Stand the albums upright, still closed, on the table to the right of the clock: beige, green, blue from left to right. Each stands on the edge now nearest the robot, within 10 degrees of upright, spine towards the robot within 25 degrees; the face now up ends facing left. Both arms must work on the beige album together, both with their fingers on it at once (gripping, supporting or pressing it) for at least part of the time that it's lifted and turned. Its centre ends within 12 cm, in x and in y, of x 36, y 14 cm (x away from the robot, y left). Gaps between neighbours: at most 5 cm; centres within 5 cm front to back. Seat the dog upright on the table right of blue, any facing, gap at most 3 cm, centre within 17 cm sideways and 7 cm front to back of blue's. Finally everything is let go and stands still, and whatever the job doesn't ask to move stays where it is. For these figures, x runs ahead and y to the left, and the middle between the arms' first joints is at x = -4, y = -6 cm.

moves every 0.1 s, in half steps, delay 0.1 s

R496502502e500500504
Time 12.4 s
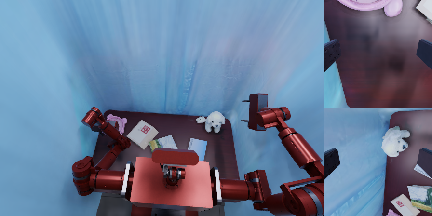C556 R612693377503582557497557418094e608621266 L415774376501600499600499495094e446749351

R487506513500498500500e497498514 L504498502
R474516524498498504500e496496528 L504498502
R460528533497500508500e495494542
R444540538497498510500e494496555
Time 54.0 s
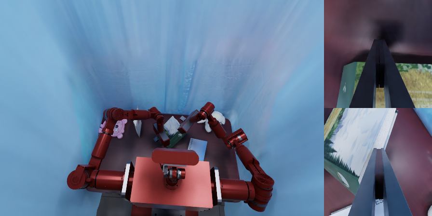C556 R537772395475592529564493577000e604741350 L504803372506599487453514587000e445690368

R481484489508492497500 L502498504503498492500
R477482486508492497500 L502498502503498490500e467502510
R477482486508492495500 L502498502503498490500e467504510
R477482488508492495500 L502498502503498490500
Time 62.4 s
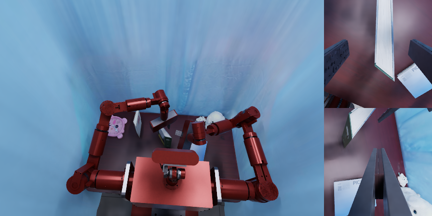C556 R529741367481582553529453583000e601688359 L506755377499600506587498550073e441667361

R504498500e508482497 L502500502
Re508478497 L502500502
R502500500 L504500502
R502500498 L504500502
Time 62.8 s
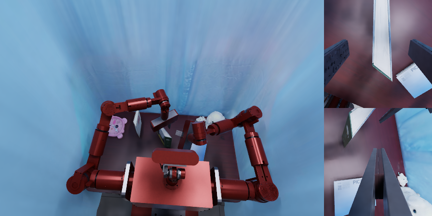C556 R529740367481582553528453583000e602686358 L506755377499600506587498550073e441667361

R502498498 L502500502
R504498500 L502500502
L502500502
R502500498e506480496 L502500502500502502500
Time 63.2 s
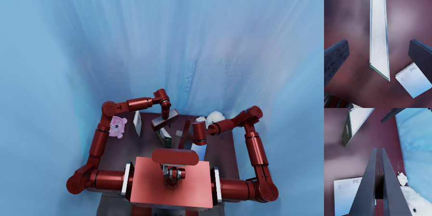C556 R530740367481582553529453583000e602685358 L507755378499600506587498550073e442667361

Re506480496 L502500500
hold
hold
hold
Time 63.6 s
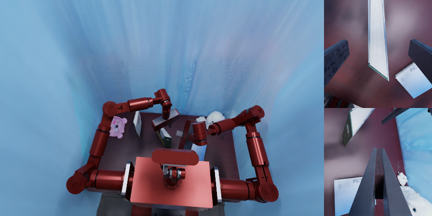C556 R530740366481582553528453583000e603683358 L507755378499600506587498549073e443668361

hold
L498512500500496500500
L498524500500494500500
L500530500500494498500
L500528498500494498500
L498528498502494500500
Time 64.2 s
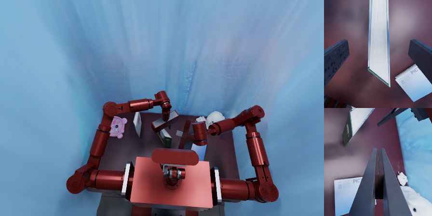C556 R530740366481582553529453583000e603683358 L507759377499600506585498552073e443669362

L498526500502494500500
L500516500
L500516500500496500500
L500518500500494500500
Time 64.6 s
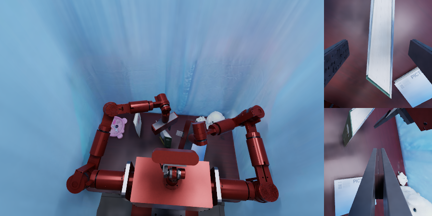C556 R530740366481582553529453583000e603683358 L507764377499600506583497555073e443671362

L500518500
L500518500500496498500
L500514500
L498506500500498500460
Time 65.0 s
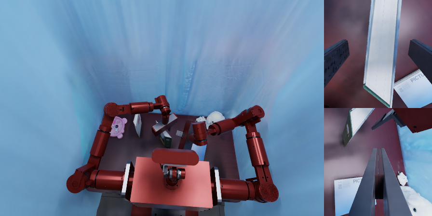C556 R530740366481582553529453583000e603683358 L507767377499600506582497558073e444672363

L500502500500500500460
L500500500500500500460
L500500500500500500475
L500500500500500500486
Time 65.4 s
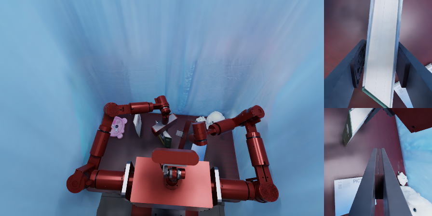C556 R530740366481582553529453583000e603683358 L507768377499600506581497558028e443673363

L500500500500500500487
L500500500500500500487
L500488500
L500476500
L498472498
L500470500
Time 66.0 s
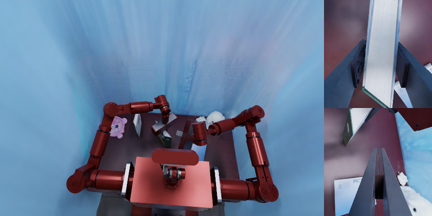C556 R530740366481582553529453583000e603683358 L507766377499600506581497558028e443672363

L500480500e496500500
L500488500e496504502
L500494500
hold
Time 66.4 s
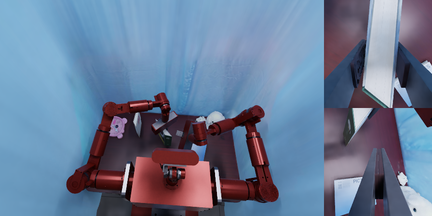C556 R530740366481582553529453583000e603683358 L507762377499600506581497558028e442671363

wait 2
L496500502e498500500
L489498513500508500490e488500505
L480496525500516500490e477502510
L468496534500522500490e465504512
L459498543500526500490e455506515
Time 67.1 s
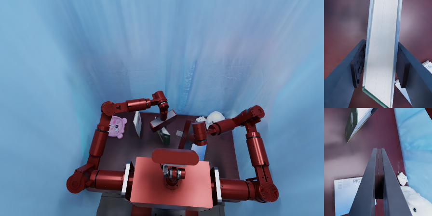C556 R530740366481582553529453583000e603683358 L504761381500600506586497551028e439671364

L449498548500530500490e447510518
L443500550500534500490e441512516
L437502550500534500490e437512514
L435504547500534500490e437514512
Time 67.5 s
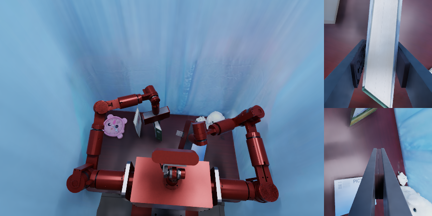C556 R530740366481582553529453583000e603683358 L493761391501600506596497529028e429673367

L433506545500534500490e439514510
L436508538500532500490e442514508
L442508532500526500490e450514505
L450508525500522500490e460512503
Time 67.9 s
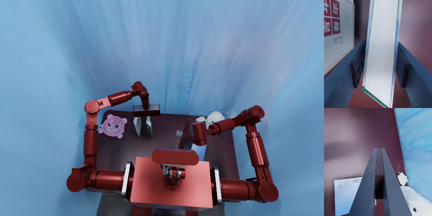C556 R530740366481582553529453583000e603683358 L479762400502600506600498504028e417676369

L461506519500516502490e470510502
L477504512500508502490e484506501
L492502505e494502500
hold
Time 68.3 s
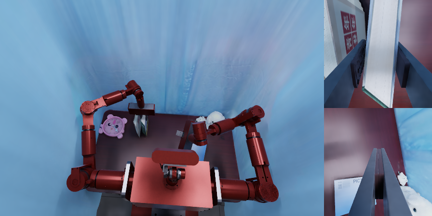C556 R530740366481582553529453583000e603683358 L472764403501600506600499494028e411678369

hold
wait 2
L502510498
L506518494
L504518496
